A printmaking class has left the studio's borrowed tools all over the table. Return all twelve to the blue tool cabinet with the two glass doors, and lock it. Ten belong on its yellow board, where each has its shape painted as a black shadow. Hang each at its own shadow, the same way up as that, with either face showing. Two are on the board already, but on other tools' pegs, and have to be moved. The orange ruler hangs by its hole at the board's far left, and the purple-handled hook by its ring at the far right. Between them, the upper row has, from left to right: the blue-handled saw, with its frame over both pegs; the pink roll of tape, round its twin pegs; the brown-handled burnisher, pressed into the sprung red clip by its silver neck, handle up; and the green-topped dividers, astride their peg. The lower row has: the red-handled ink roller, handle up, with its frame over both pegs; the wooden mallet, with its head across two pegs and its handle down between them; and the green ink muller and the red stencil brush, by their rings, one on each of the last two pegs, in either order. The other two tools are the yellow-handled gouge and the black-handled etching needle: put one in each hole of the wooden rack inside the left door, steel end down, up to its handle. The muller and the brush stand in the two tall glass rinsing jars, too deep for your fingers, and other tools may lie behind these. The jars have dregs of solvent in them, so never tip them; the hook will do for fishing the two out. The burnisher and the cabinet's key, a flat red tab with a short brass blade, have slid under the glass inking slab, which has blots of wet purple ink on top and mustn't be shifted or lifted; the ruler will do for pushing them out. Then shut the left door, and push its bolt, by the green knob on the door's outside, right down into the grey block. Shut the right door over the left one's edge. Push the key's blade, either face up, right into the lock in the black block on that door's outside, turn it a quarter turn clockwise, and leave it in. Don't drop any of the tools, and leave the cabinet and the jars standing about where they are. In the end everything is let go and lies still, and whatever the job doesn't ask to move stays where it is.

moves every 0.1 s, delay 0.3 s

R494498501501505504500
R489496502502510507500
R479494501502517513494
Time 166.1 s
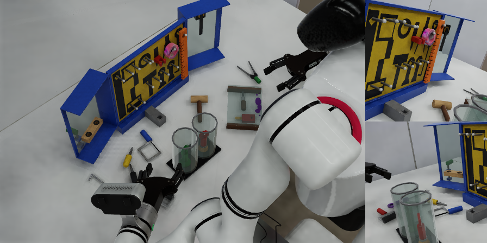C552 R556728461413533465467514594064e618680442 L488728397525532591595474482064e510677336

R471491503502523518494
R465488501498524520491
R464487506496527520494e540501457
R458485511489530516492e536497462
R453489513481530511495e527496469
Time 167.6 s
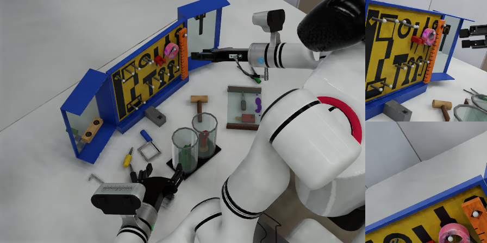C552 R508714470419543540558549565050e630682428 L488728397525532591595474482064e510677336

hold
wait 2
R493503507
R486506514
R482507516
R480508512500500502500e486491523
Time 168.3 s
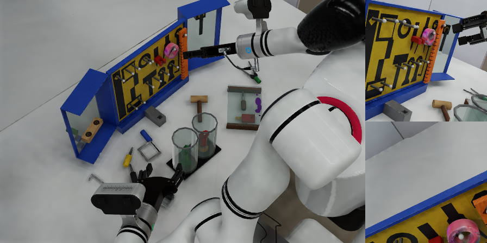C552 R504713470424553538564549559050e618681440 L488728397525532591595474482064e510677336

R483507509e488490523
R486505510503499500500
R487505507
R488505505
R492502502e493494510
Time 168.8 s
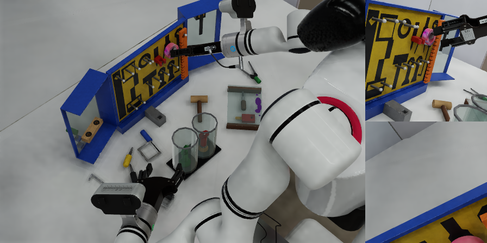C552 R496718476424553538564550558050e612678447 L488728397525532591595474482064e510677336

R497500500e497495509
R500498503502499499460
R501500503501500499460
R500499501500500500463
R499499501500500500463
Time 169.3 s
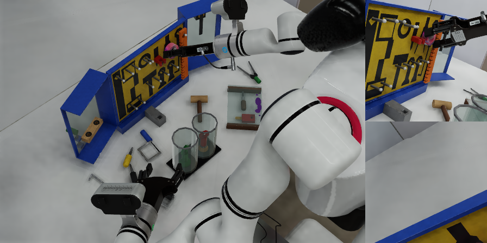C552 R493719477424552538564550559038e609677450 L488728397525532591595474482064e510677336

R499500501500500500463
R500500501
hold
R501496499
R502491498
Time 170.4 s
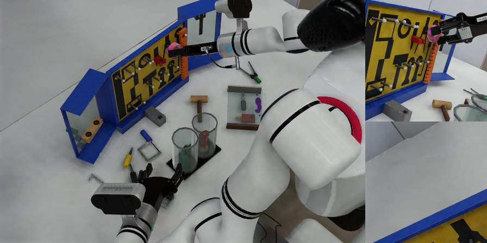C552 R496716474424552538563550559038e611676451 L488728397525532591595474482064e510677336

R511498485505499497490
R509496479507497495490e494499502
R499494474510496493490e478496503
R492491477514495491490
R481491473515493489490
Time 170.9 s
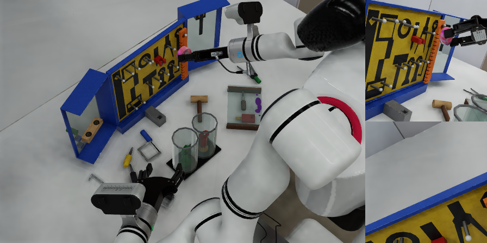C552 R502715466425554539564544563038e611677449 L488728397525532591595474482064e510677336

R475493475515493488490
R471494481513494490490e449481495
R472496488511495492490e454477499
R476496499509496494490
R480498503506496495490
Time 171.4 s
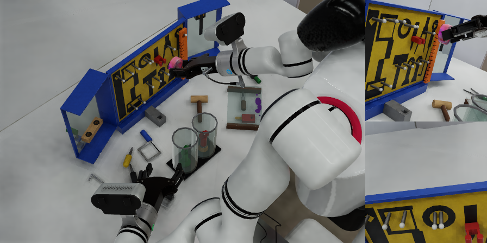C552 R493713456433557547563512577038e594673447 L488728397525532591595474482064e510677336

R489500502502498498490
R496499499e494493504
Re496495504
hold
hold
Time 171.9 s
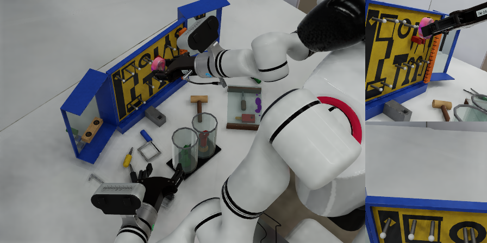C552 R486712457434558548560501580038e583666447 L488728397525532591595474482064e510677336

hold
R498501501501499500490
R497501503501498500490
R494502507e494488511
R492503509e491485511
R490499511
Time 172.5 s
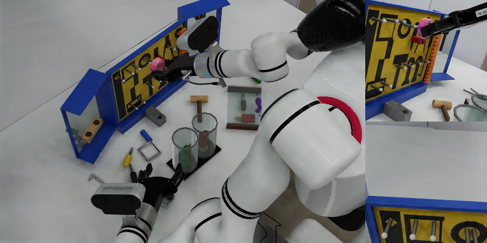C552 R485712457433557548559500581038e581664449 L488728397525532591595474482064e510677336

R490501509
R491502509
R491502508e492488505
R495505505e493489505
R497506503
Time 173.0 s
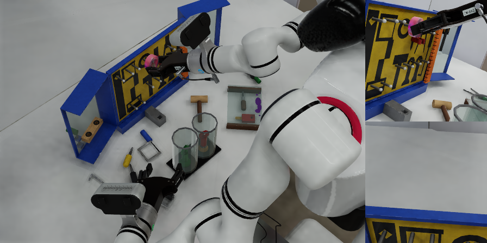C552 R481713461434557548559500581038e579661451 L488728397525532591595474482064e510677336

R499505501
R500502499
hold
hold
R500501499499500500514
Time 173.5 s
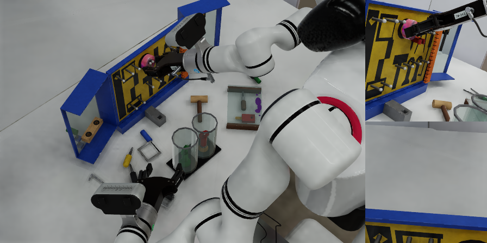C552 R479715463434557548559500581038e577658452 L488728397525532591595474482064e510677336

R501501499499500500512
R501501500500500500510
R500500501e497495502
Re497495502
R499498501
hold
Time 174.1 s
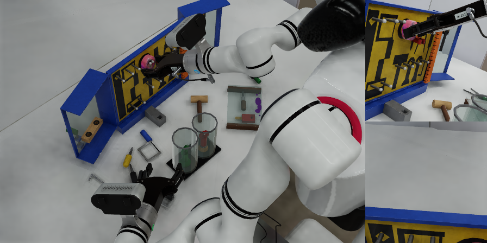C552 R479716463433557548559501581049e577658452 L488728397525532591595474482064e510677336

hold
R508498494 L496505493497502504491
R515495488 L491510486493503508491
R520493485499498500500 L482517474487506513475
R525493487500496500500 L479523466484510517479
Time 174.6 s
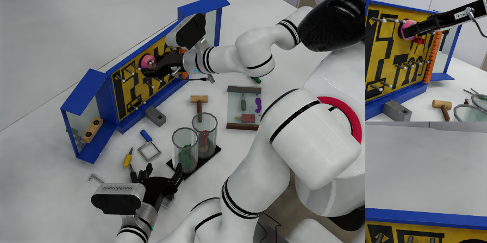C552 R480715462434557548559500581049e578658454 L488728396526534591595476481061e509677335

R533496495500493501500 L474526461482513518478
R539498500500490501500e537496536 L473526461482516517488
R547503514500487502500e558491544 L472524462483517514494
R551505521501484503500 L473522464485517512500
R556510531501485502500 L478516473489514508500
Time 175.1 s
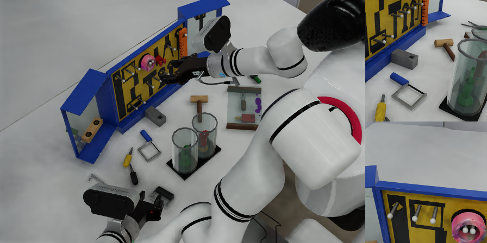C552 R495712455428557539548501588049e592657462 L478741379529564571594497465027e502672332

R554510531501484503500e597479519 L484510482492510504500
R554512532502484504500e599484499 L490503491496505503500
R557518531502485503500 L494499497
R545514522503486503500
R537519512501491499500 L502501500
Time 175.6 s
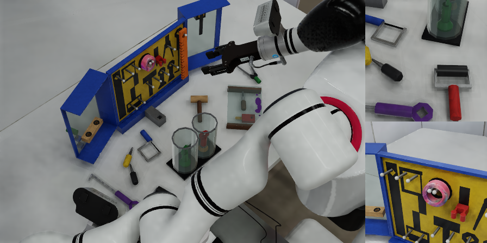C552 R519714466414548514518504598049e629653472 L469748367533579552584501446027e489663331

R538524506498492499500
R524511503498493501500e509521467
R517507499495496502500e502509486
R514503503499494503500
R510503505498498502500
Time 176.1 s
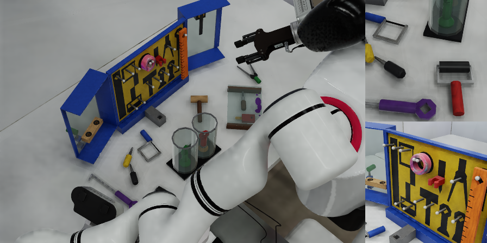C552 R537720476411545501501499600049e655661453 L469748367533579552584501446027e489662331

R501500496497499501500
R498498497
R499499499
R499499499
R498499499
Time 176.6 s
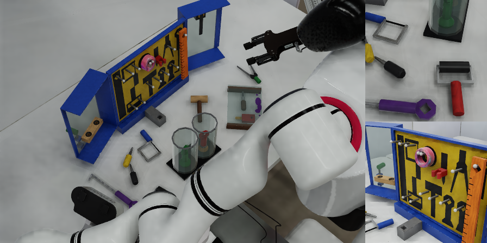C552 R541721477410543496495500600049e655664450 L469748367533579552584501446027e489663331

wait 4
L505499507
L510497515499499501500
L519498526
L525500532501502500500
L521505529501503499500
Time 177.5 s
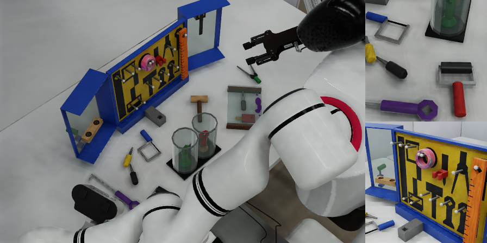C552 R541720477410543496495500600049e655664450 L469747370531580551585501447027e493666333

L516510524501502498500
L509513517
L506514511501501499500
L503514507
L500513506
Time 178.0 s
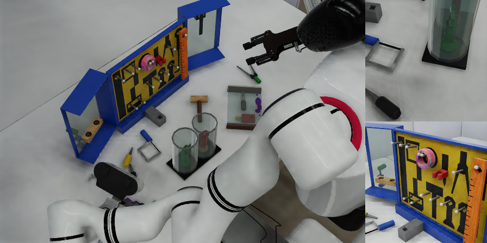C552 R541720477410543496495500600049e655664450 L478751382533579551584500445027e501673339

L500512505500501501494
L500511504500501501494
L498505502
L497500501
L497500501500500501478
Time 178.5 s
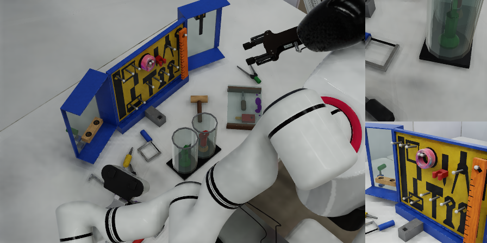C552 R541720477410543496495500600049e655664450 L481758385535579551583499445023e500672341

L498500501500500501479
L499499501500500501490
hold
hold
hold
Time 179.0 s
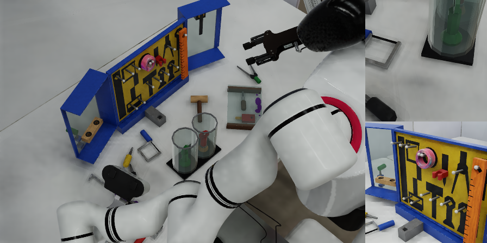C552 R541720477410543496495500600049e655664450 L480759385534579551583500445000e500672341

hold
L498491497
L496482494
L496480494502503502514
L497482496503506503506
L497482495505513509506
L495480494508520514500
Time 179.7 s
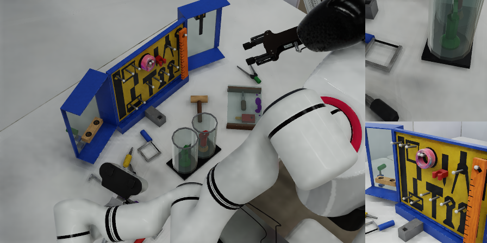C552 R541720477410543496495500600049e655664450 L479753383534579551582502443002e501673340

L498482494509524515507
L496484493509526517506
L496486493510526518508
L497488494510526517505
L498490494509526517507
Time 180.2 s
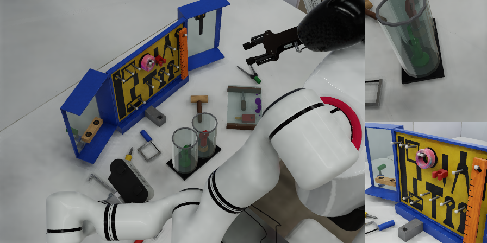C552 R541720477410543496495500600049e655664450 L478744380534580549551528419011e501673337

L498491495509526517506
L499492495509526516508
L498492495510527517505
L498492495510527517500
L498493494509526516500
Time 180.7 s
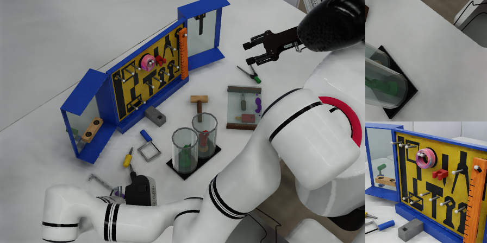C552 R541720477410543496495500600049e655664450 L477739378533582547493552415022e502673333

L498494495509527516500e498496485
L498494495509527516500e498495484
L497494494509527516500
L498494495509527516500
L498494496509527516500
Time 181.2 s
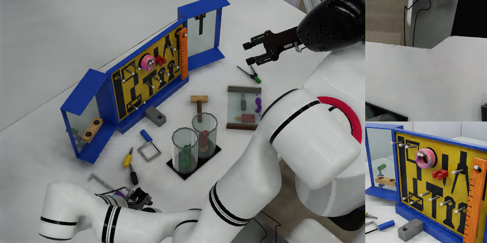C552 R541720477410543496495500600049e655664450 L477736375532583546437555445024e501671327

L499495495508527516500
L499495495508527515500
L499495496509528515500
L498495496509528515500
L498495495508528515500
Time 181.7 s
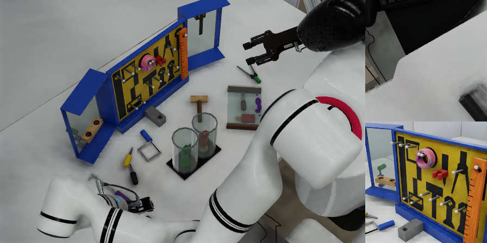C552 R541720477410543496495500600049e655664450 L477734373531585543408538491024e501670323

L498496496508526514500
L498496496508525513500
L499496497506519510500
L499497498504512507500
L499499499502506504500
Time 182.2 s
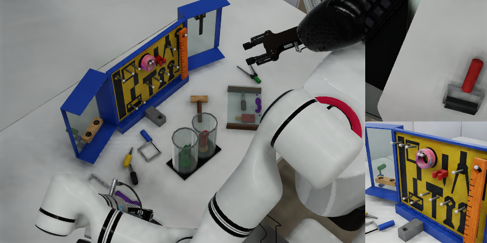C552 R541720477410543496495500600049e655664450 L476732371530586541413507549024e500668319

L499499500
hold
hold
hold
L497506496
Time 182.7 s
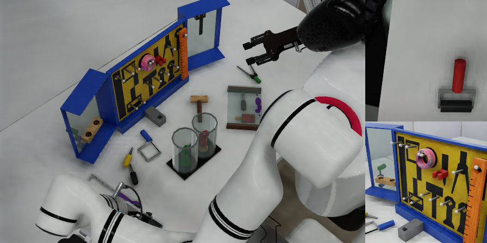C552 R541720477410543496495500600049e655664450 L476731370529587541419500558024e500667317

L494514492
L490525487
L487532485
L490533489
L493533494500501500500
L497527500
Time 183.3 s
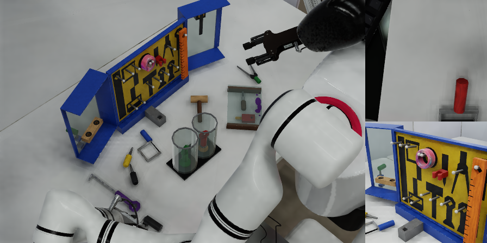C552 R541720477410543496495500600049e655664450 L473741365529586541419499559024e500667318

L499520504
L501516506
L503514505
L503513506500500500496
L502512505
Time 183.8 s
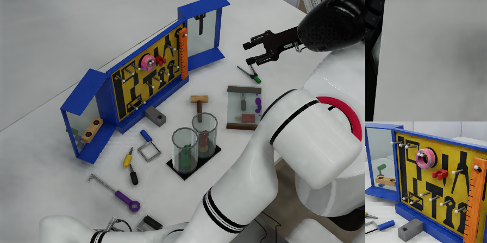C552 R541720477410543496495500600049e655664450 L471754364529587541419500559024e497666322

L501507504
L500502502
L500500502500500500478
L501500502500500500478
L501500502500501500487
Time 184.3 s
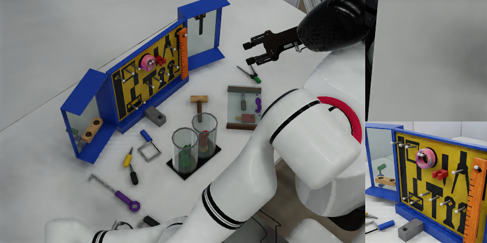C552 R541720477410543496495500600049e655664450 L472759365529587541419500559021e497667324

L501500501500501500488
L500500500500500500488
hold
hold
L500491500
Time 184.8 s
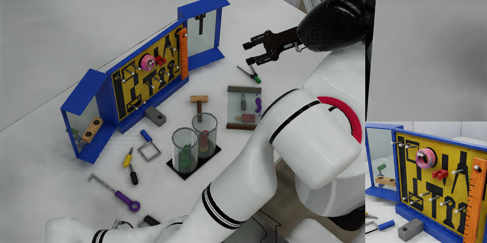C552 R541720477410543496495500600049e655664450 L472759365529587540419500559013e498668323

L500483500
L499485500503495502490
L498488501505490503490
L501489504509481503490
L499487509513475504490
L500488511516472501490
L498487515519471499490
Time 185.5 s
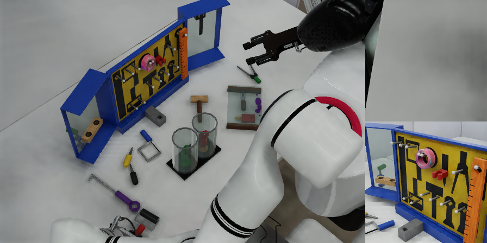C552 R541720477410543496495500600049e655664450 L470751368518584551412491546013e507671319

L497487519520471496490
L497487520521472494490
L496486523522474491490
L496487524523475489490
L496487526523477487490e520504513
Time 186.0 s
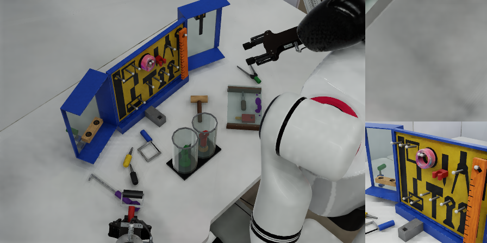C552 R541720477410543496495500600049e655664450 L468743375486563577401488492013e529678318

L497488526524478484490e517502512
L496488524523480483490
L497489526523482481490
L498489528523485480490
L497491525523485478490
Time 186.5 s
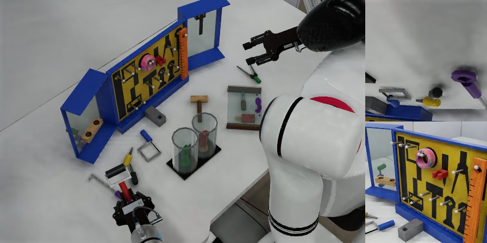C552 R541720477410543496495500600049e655664450 L465737388464535587415525455013e539680325

L497491525522486477490
L498492524521488476490
L498493523520489475490
L499494524519489473490
L500495524518490473490
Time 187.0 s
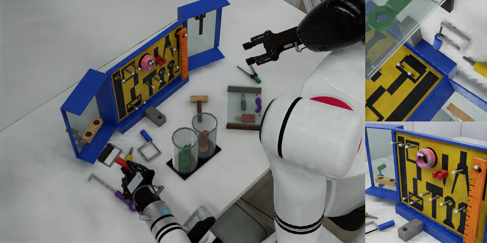C552 R541720477410543496495500600049e655664450 L466732404453516587448574458013e542680326

L501496524517490473490
L502497524516490472490
L503497524516491471490
L504499522515490470490
L505499523514490471490
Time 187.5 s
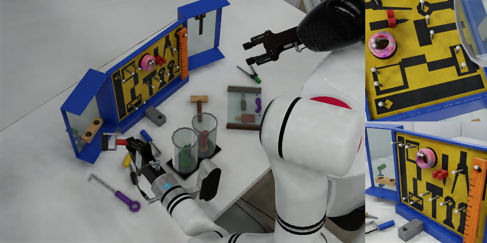C552 R541720477410543496495500600049e655664450 L467729418445514582500599483013e543680325

L505500522514489470490
L506500523513488470490
L507500524514487469490
L509502526516486465490
L512504530517483461490
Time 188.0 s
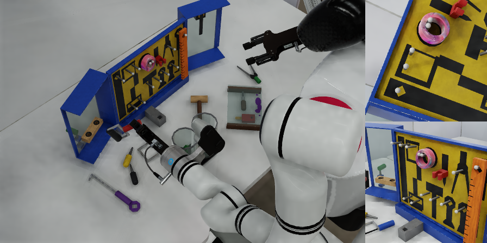C552 R541720477410543496495500600049e655664450 L469728430440525576549587510014e541680326

L514507532518481459490e466505521
L517512533518480457490e461504529
L517514531516480460490e460501535
L510508527515482471490
L502504522514483480490
